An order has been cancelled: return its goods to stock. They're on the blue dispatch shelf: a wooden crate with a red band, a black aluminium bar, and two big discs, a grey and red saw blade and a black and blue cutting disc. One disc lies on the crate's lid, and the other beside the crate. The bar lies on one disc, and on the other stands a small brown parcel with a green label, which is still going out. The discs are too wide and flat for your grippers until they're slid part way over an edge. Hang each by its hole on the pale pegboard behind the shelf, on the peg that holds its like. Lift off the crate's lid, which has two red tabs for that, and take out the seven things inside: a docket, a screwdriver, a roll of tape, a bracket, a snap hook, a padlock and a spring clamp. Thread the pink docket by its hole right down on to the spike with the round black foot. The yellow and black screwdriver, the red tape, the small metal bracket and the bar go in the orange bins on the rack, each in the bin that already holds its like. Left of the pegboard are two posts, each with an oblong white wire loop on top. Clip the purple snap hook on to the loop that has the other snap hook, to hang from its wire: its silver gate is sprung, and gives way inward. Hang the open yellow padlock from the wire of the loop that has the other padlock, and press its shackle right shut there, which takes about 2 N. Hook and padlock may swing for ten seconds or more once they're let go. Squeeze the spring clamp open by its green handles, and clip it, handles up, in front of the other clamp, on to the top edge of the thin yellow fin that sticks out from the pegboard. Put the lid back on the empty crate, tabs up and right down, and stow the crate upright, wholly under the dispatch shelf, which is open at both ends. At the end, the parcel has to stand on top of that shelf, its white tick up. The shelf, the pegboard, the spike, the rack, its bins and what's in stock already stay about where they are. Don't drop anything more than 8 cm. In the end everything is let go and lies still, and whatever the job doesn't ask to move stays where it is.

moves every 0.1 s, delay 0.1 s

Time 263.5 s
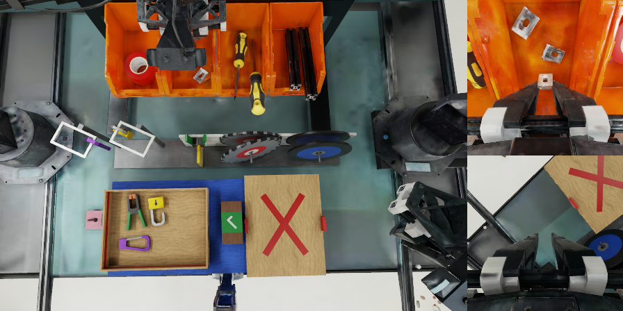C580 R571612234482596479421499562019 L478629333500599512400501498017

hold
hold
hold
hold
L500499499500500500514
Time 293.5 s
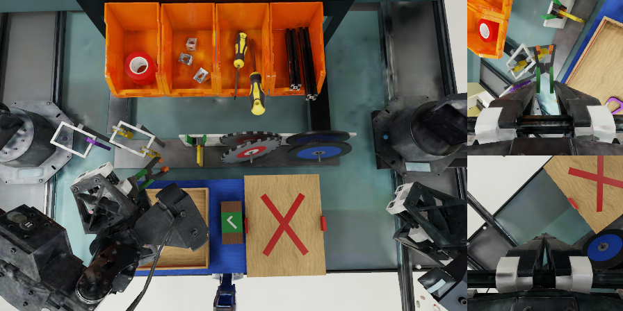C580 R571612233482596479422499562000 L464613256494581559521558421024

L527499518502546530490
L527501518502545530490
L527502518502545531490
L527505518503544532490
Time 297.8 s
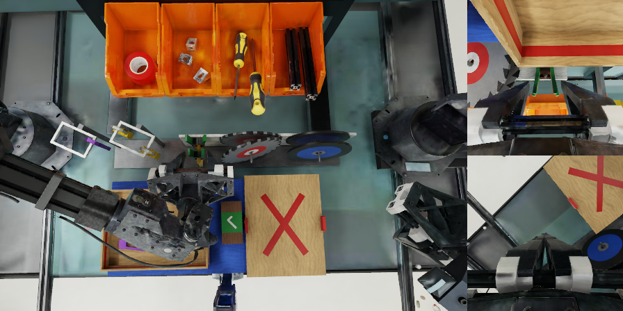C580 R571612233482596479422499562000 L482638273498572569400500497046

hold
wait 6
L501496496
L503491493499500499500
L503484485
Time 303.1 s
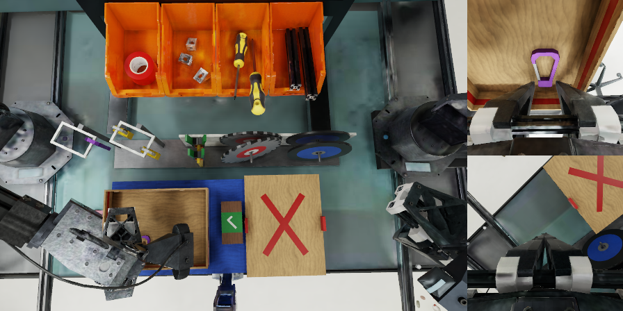C580 R571612233482596479422499562000 L445645225468595499504500400030

L499500500500500500469
L500499500500500500481
L500499500500500500481
L500499500500500500481
L502492498500500498490
L504485497499500497490
L504474497499500497490
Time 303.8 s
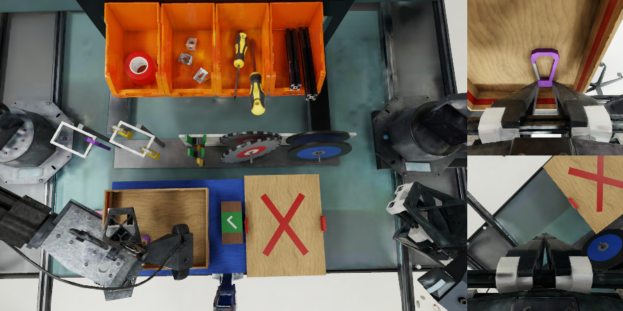C580 R571612233482596479422499562000 L445645225467594499504501400019

L505463498498500497490
L502455502502497497490
L500451505506493496490
L489459519520484492490
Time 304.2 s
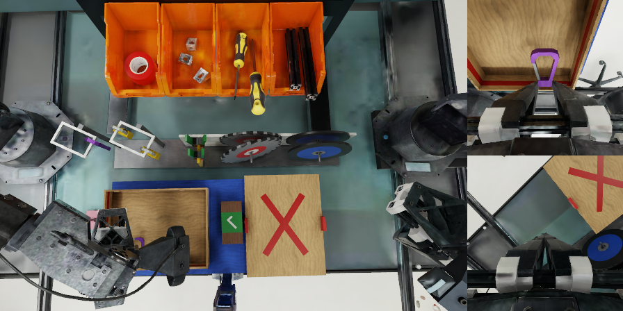C580 R571612233482596479422499562000 L444635226467594501506503400019

L480468531532476488490
L475480537536472481490
L473489541537472476490
L474499542533474468490
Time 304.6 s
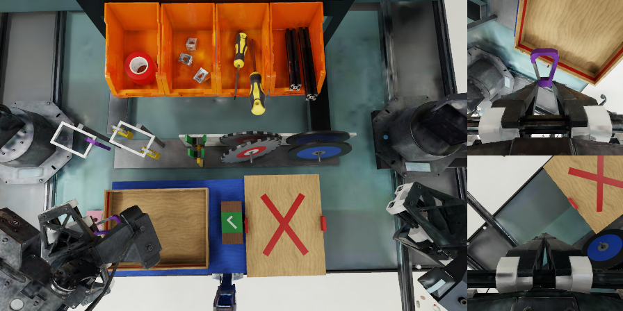C580 R571612233482596479422499562000 L437627235477593528539535415019

L475506543531476463490
L477516542524479458490
L477524542519482455490
L481529541512487456490
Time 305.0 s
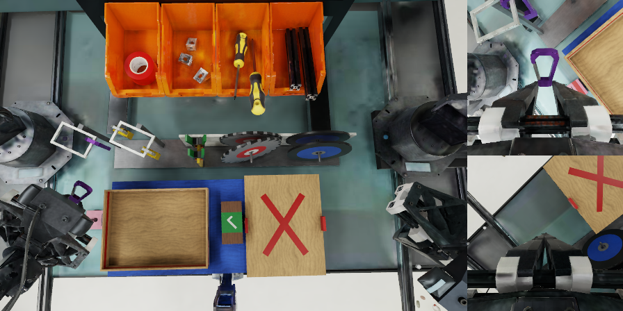C580 R571612233482596479422499562000 L426632251507581559583528452019

L485530540507491460490
L499519538504496475490
L510507537503500489490
L514496533509500494490
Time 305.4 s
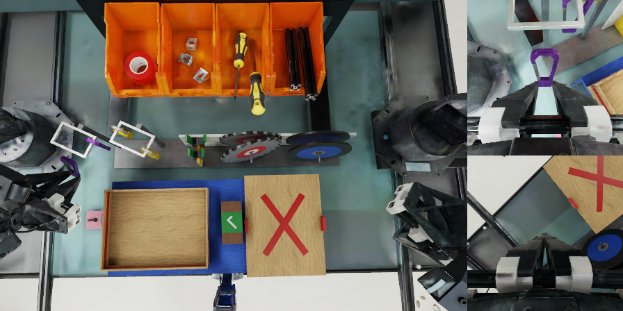C580 R571612233482596479422499562000 L422639263528571564591500459019

L512491528515499494490
L509485521522500492490
L507482518525500490490
L505482514525500490490
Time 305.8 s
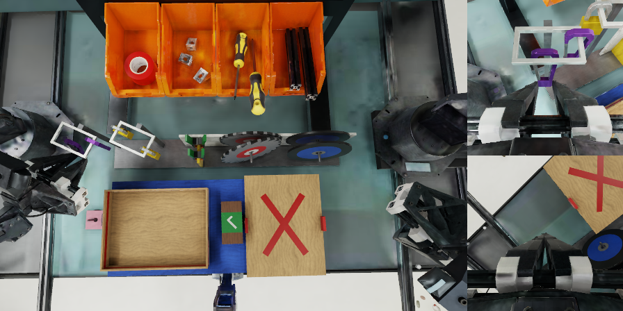C580 R571612233482596479422499562000 L425635271533555577592500461019

L505483512522501491490
L504488509517501493490
L503491507512500495490
L502495504508500497490
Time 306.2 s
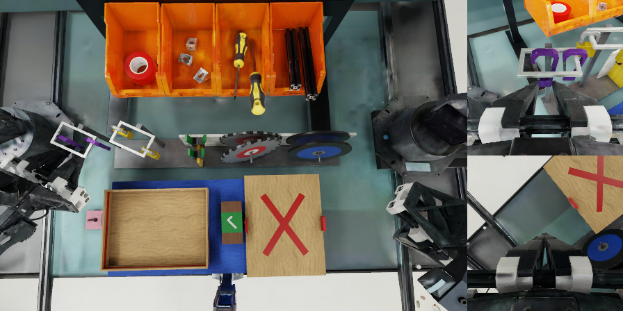C580 R571612233482596479422499562000 L426631274537537585592500460019

L501497503505500499490
L501499502504500499490
L501499502503500499490
L501499502504500499490
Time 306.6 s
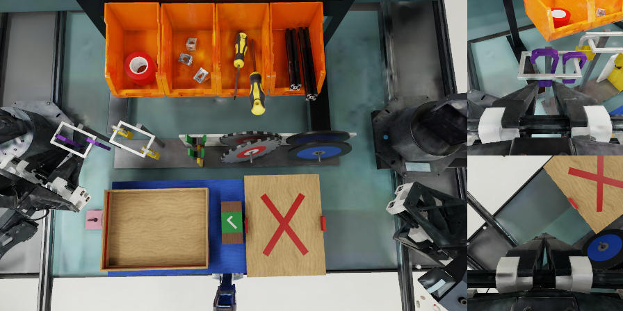C580 R571612233482596479422499562000 L426631274537535586592500461019

L501498502503500499490
L500499502
hold
hold
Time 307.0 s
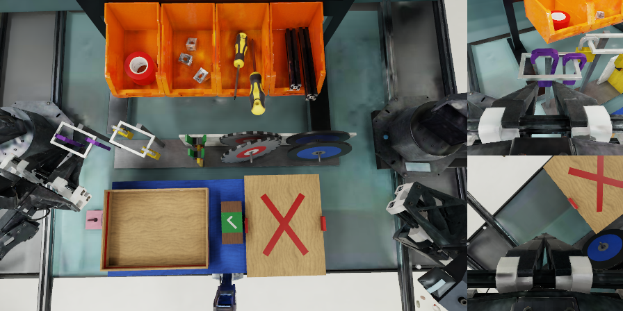C580 R571612233482596479422499562000 L427631274537533587592500461019

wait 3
L499500501
hold
L497500501501500499490
L494501502
L491501503
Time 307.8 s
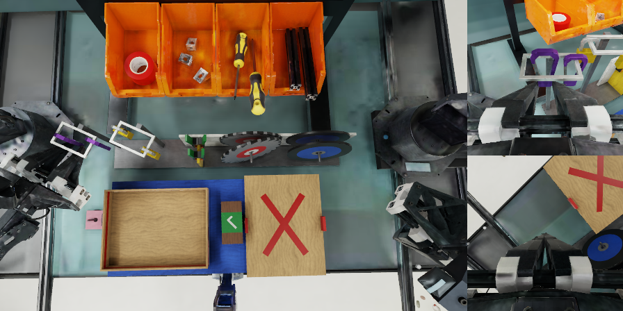C580 R571612233482596479422499562000 L426631275538532587592499461019

L489500504499499500490
L488499506
L487499506
L491504504
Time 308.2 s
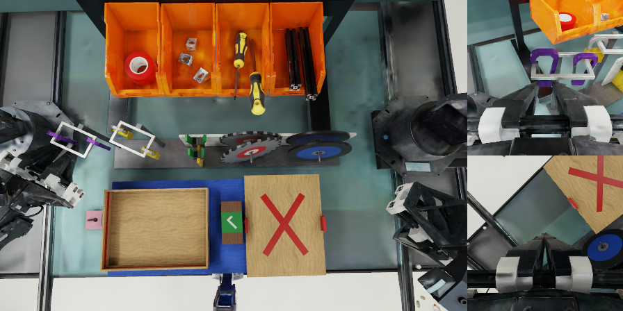C580 R571612233482596479422499562000 L422631276537532587592499461019

L495508502501500500490
L497511502
L497511501
L497509502
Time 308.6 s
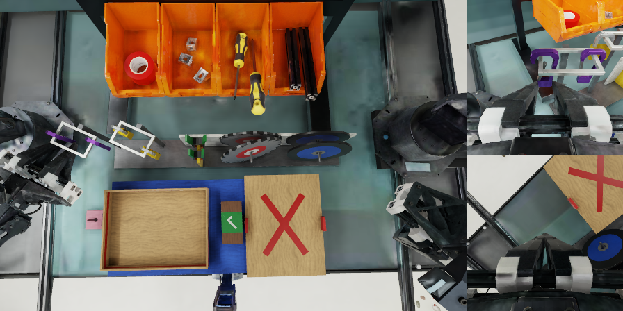C580 R571612233482596479422499562000 L421633277538531587592499460019

L496506502
L497504502
L497502501
L498502500
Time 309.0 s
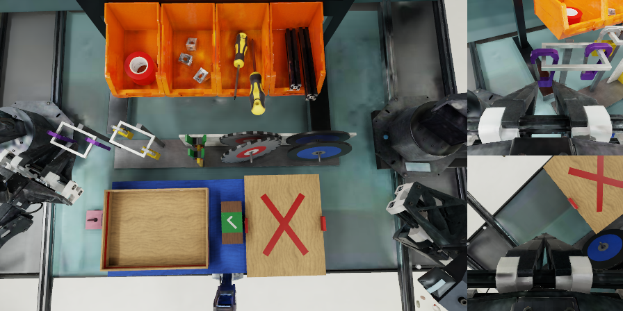C580 R571612233482596479422499562000 L420635277538531587592499461019

L499502500
hold
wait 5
R500500500500500500517 L500500500499500500515
R501500500500500500517 L500500501500500500515
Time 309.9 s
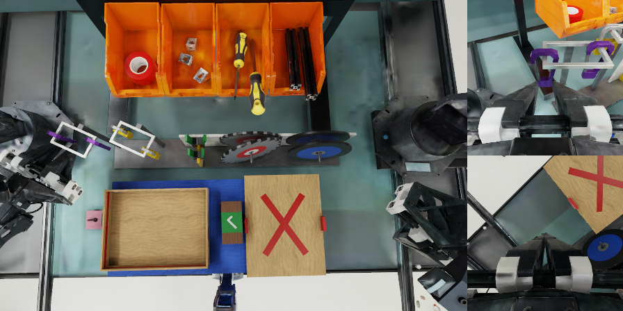C580 R571612233482596479422499562004 L420635277537531587592500461021

R501499500500500500512 L500499500500500500512
hold
hold
hold
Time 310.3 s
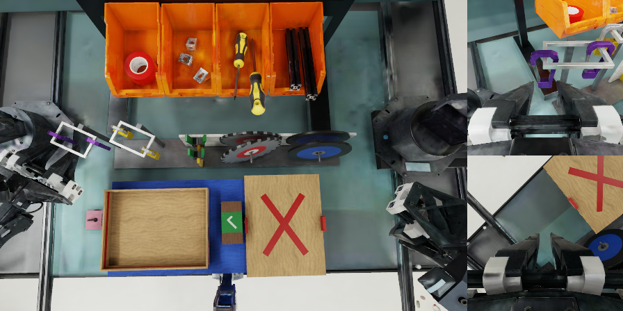C580 R571612234483596480422499562016 L420635277537531587592500461033

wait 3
R492501498500498500500 L499500494
R484501496500497500500 L498500489498500500500
R465504498501493499500 L494500479
R449505500501491499500 L490501471
R434508501501488498500 L487502468499501507500
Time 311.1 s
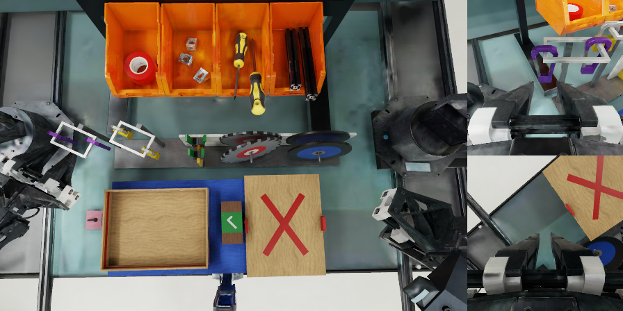C580 R562614233486597480416499554016 L418635272537533587592499461033

R426509501500486498500 L487504469498502514500
R422510502498484498500 L490505474495505526500
R422510502497484498500 L492506479492508534500
R422509502496483499500 L494505480488511537500
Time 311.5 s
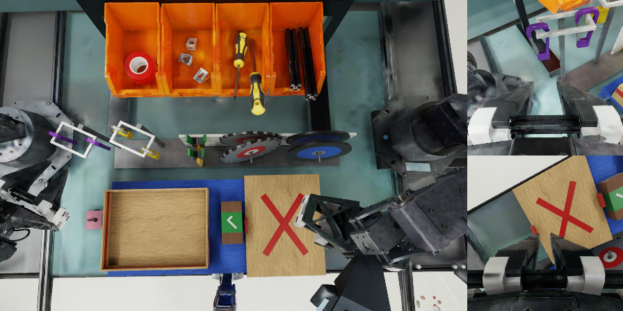C580 R536618233493597477406501534016 L414637263531545583586524455033

R423508502496483500500 L496504479486513537500
R423508501494482501500 L498501476485517536500
R424507501493482502500 L499499474483520533500
R428508502493483503500 L501496472481523530500
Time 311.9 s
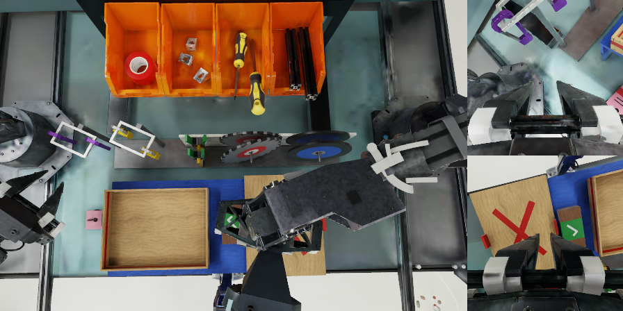C580 R509624233499596472401502510016 L412638257520570569554551433033

R432507504493484504500 L502493471480524528500
R456512503495489503500 L504489470479527524500
R478515504496494501500 L505485469478529521500
R492509501497498501500 L507481468477532517500
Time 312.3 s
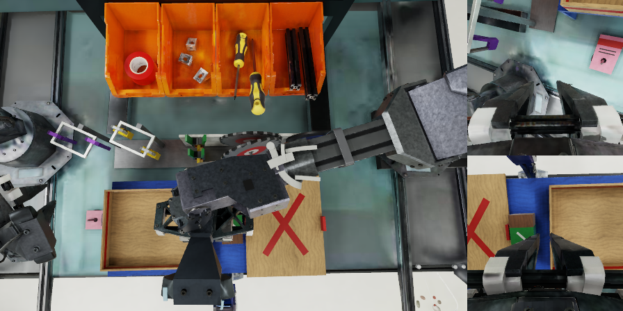C580 R493631234503594467400502495016 L411635248512588545509544411033

R496504501 L508478467477533514500
R497497502 L510474468476534509500
R500496503 L511470468476535505500
R500493503 L512466469476536501500
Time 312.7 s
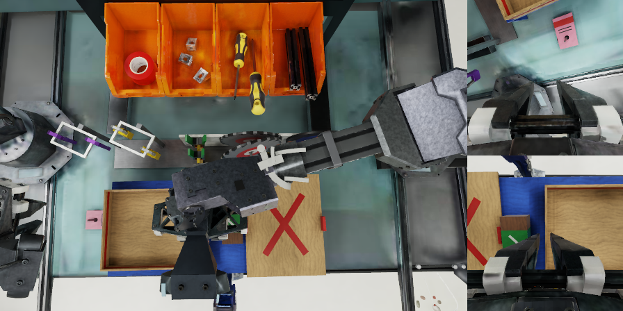C580 R492634234502594466400501495016 L413627240511598516461519410033

R500493503 L512465471477537498500
R500490503 L512465474479533495500
R500489503 L512466477481529493500
R499488503498500502500 L510473482486520493500
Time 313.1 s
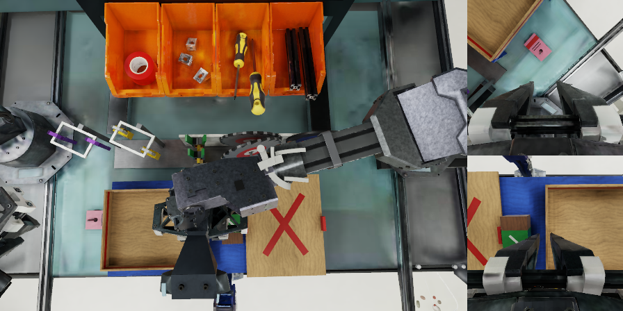C580 R492634234503594467400501495016 L415618233514598488425503434033

R499487503498500503500 L508480486490512494500
R499488503498500502500 L506486490493506496500
R500488503 L505490492495502498500
R500486503 L506491492496500498500
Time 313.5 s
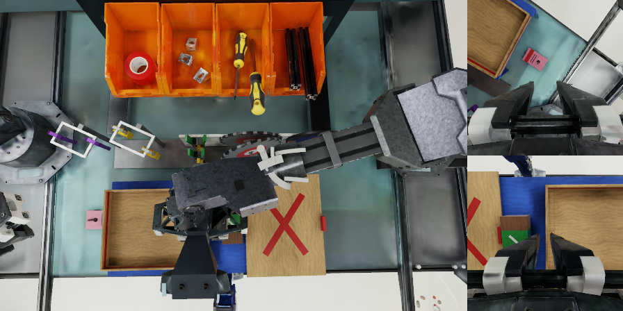C580 R492634234503594466400501495016 L415614232515597481418501442033

R499486503 L506492492496500498500
R499488503 L506492493496500498500
R499488503 L506492493496500498500
R499489502 L504495495
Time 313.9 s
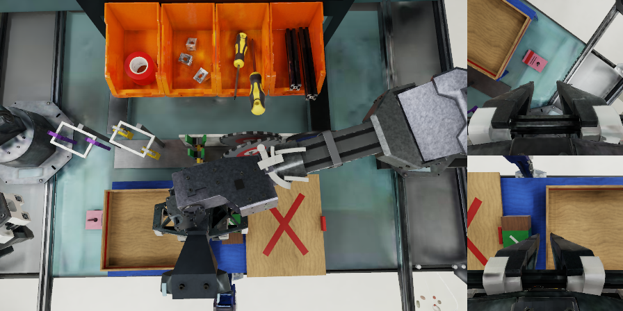C580 R492633234503594465400501495016 L416613231516596479418501442033

R499492502 L502497497
R500496501 L501499498
hold
hold
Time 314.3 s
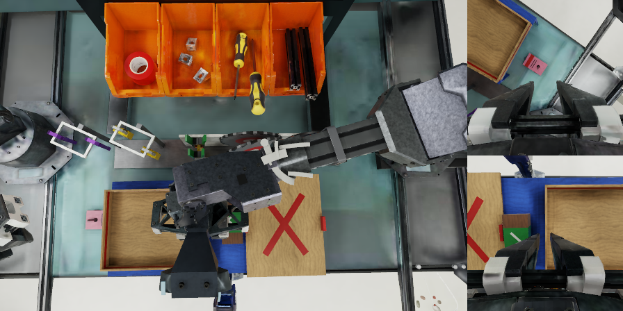C580 R492631234501594465400499495016 L417612230517596478418501442033

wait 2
R500502500
R500505499
R500511499
R499517500
R499523500
R500527500
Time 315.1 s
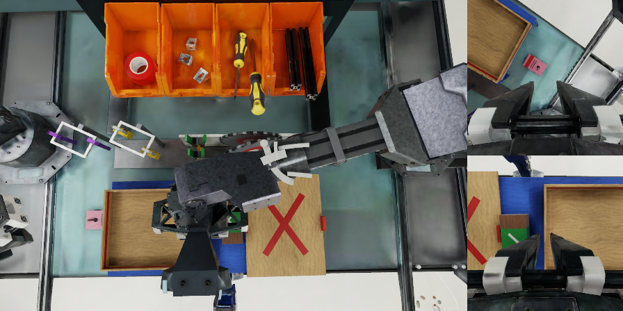C580 R491634234500593464400498494016 L417612230517596478418501442033

R501528500
R501527500
R501523500
R501521500
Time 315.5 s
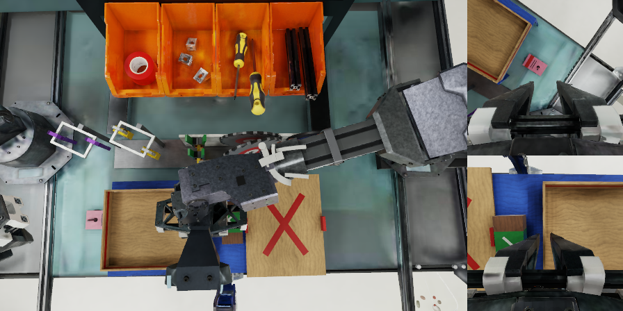C580 R491638234499593464400497495016 L417612230517596478418501442033

R502518501
R502516501
R502515501
R502514501
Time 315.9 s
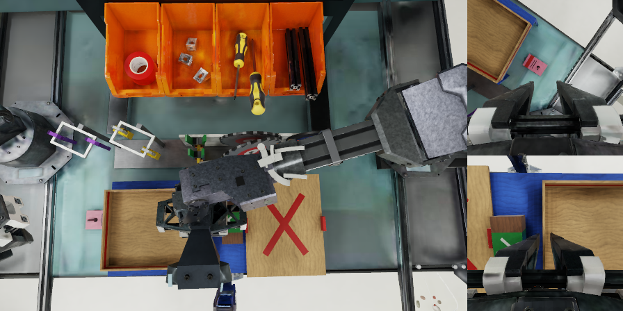C580 R491639234499593464400497495016 L417612230517596478418501442033

R502514501
R502514501
R501511501
R501506500
R500503499
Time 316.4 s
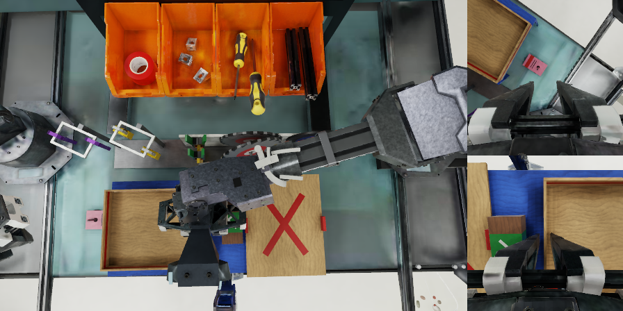C580 R491642234501594465400499495016 L417612230517596478418501442033

hold
hold
hold
hold
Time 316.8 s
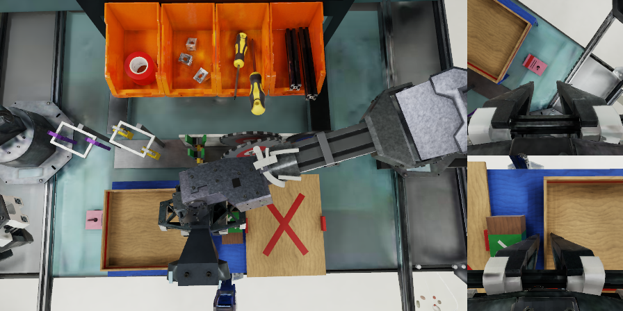C580 R491643234501594465400499495016 L417612230517596478418501442033

R500499500500500501484
R500499500500500501484
R500499500500500500495
hold
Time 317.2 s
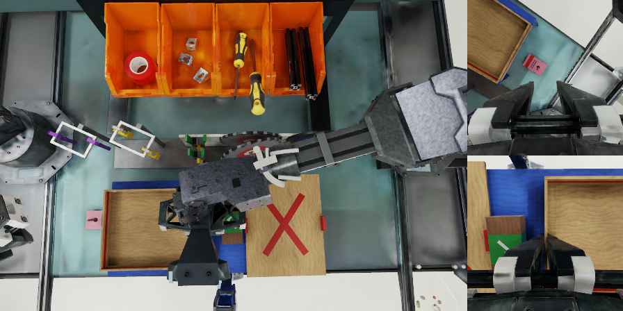C580 R491643234501594465400499495003 L417612230517596478418501442033

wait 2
R498490500500500502498
R497481500499500503498
R497471502500500503498
R497461503499500504498
R498452505499501504498
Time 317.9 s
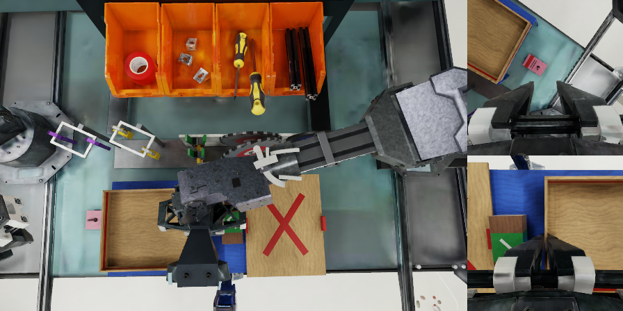C580 R492639234502594465400500494003 L417612230517596478418501442033

R499447507499501504498
R520460508500501502498
R541475509
R555487508
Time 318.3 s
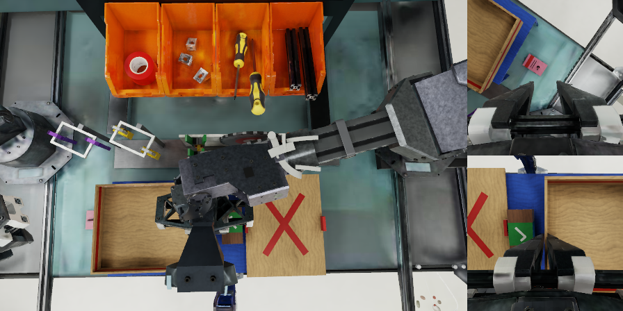C580 R495629237501594465400499495003 L417612230517596478418501442033

R560493505
R564495502499498501498
R568497500499497501498
R572498500
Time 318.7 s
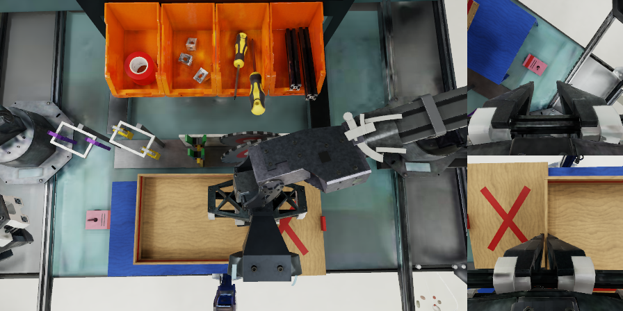C580 R519627241500594465400499496003 L417612230517596478418501442033

R576500499
R578502498
R579503498
R579504498
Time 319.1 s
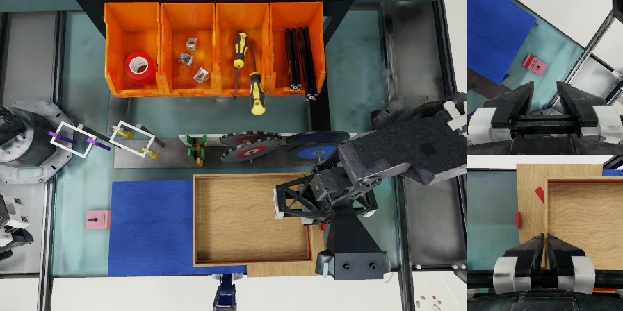C580 R546626241499593464400497495003 L417612230517596478418501442033

R579505499
R579507500
R578507500
R577508500500499499498
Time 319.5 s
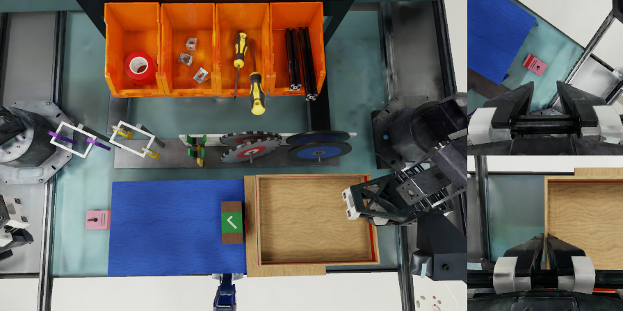C580 R574625241499593463400497496003 L417612230517596478418501442033

R576509500
R571513497
R566516494502497498498
R555523492502497499498
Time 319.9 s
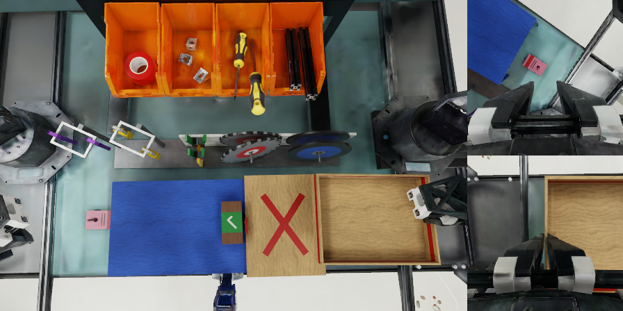C580 R600627240499592462400498497003 L417612230517596478418501442033

R546528492503497500498
R525537494503497500498
R508545497503497501498
R496551499504500501498
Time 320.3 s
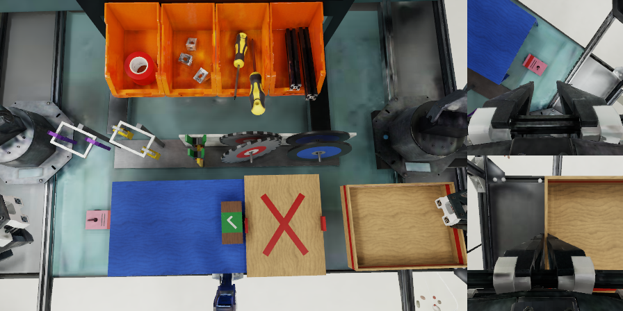C580 R612637238502592462400499494003 L417612230517596478418501442033

R495552500504500501498
R491545501503500501498
R487539501
R477525499
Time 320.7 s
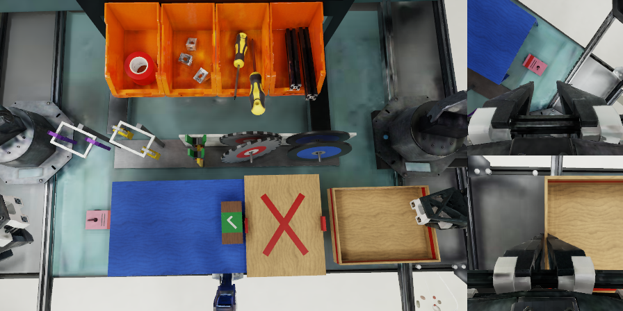C580 R610651238501592462400498494003 L417612230517596478418501442033

R469513498
R467511499
R469513498
R477522501
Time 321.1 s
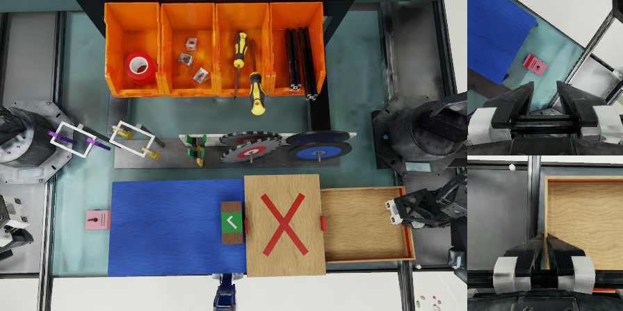C580 R599655237500593463400498493003 L417612230517596478418501442033

R483529504
R492528504
R498524505503502498498
R501518504503501498498
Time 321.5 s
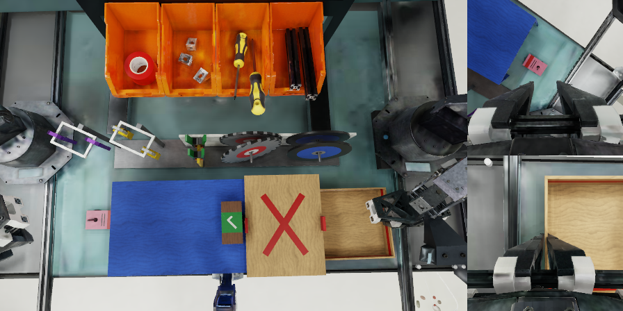C580 R595662237500592462400497494003 L417612230517596478418501442033

R502514505503500499498
R502511505503500499498
R502509505503500499498
R503508505503499499498
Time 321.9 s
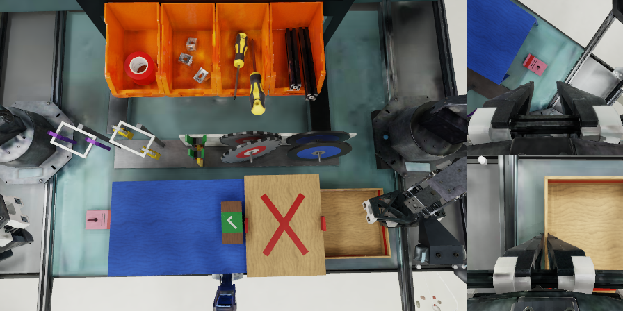C580 R594664237499592462400497495003 L417612230517596478418501442033

R503507506503499498498
R503507506503499498498
R502506505503500499498
R502503503
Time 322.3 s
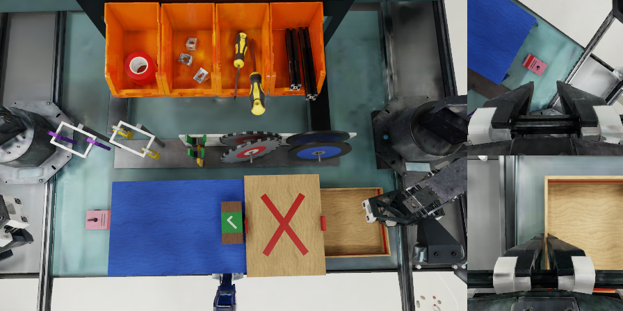C580 R595665238501593464400499494003 L417612230517596478418501442033

R501502502
hold
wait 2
R501501501500500500522
R501501501500500500522
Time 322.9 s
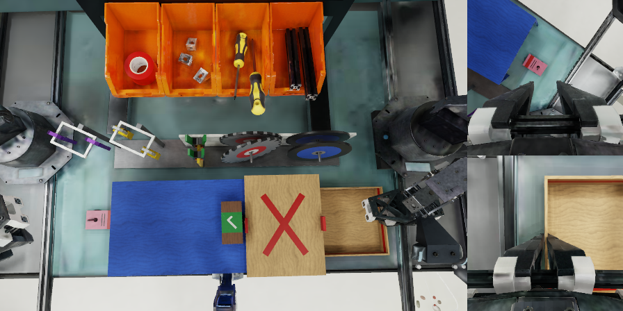C580 R595665238500593464400498495006 L417612230517596478418501442033

R500500500500500500515
hold
hold
hold
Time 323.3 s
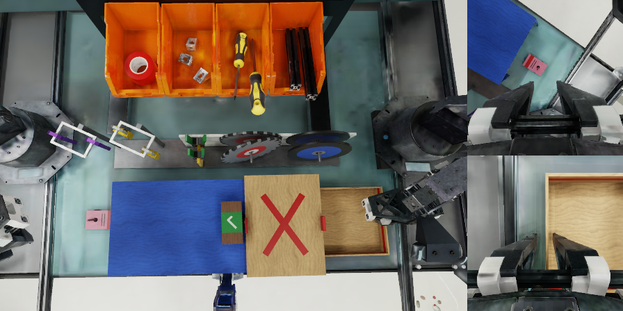C580 R595666238500593465400498495023 L417612230517596478418501442033

hold
R498492496499500500500
R496485493497500501500
R495473493497500502500
R494465495
R477458497
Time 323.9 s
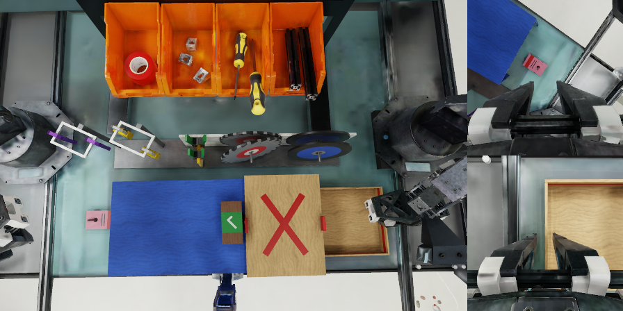C580 R595659238500593463400498495023 L417612230517596478418501442033

R459454498
R441452499500502500500
R437453499
R435454499501502500500
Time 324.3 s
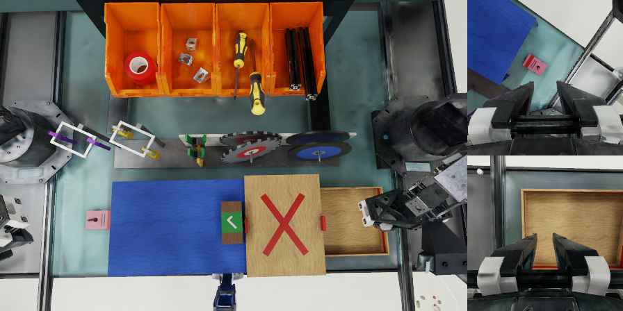C580 R579644237501593463400499494023 L417612230517596478418501442033

R434452498
R438456498
R441460499500500502500
R460481500
